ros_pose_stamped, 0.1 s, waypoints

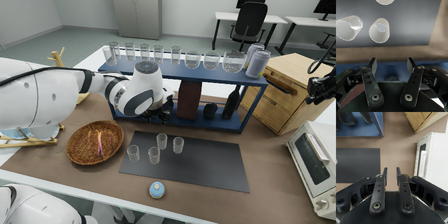R 438 -373 404, 26 2 -97, 5 -100 0, 22. L 457 169 164, 27 1 -96, -2 100 1, 65. Camera -36 26 700, 72 13 -68, 19 -98 2
right_pose: {position: {x: 0.4381, y: -0.3728, z: 0.4042}, orientation: {x: -0.991, y: -0.025, z: -0.130, w: 0.005}}
right_gripper: {position: 0.0215}
left_pose: {position: {x: 0.4567, y: 0.1689, z: 0.1640}, orientation: {x: -0.009, y: 0.991, z: 0.004, w: 0.134}}
left_gripper: {position: 0.0648}

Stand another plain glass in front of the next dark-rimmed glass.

right_pose: {position: {x: 0.4379, y: -0.3730, z: 0.4040}, orientation: {x: -0.991, y: -0.026, z: -0.134, w: 0.005}}
right_gripper: {position: 0.0217}
left_pose: {position: {x: 0.4425, y: 0.1551, z: 0.1474}, orientation: {x: -0.004, y: 0.987, z: 0.000, w: 0.159}}
left_gripper: {position: 0.0645}
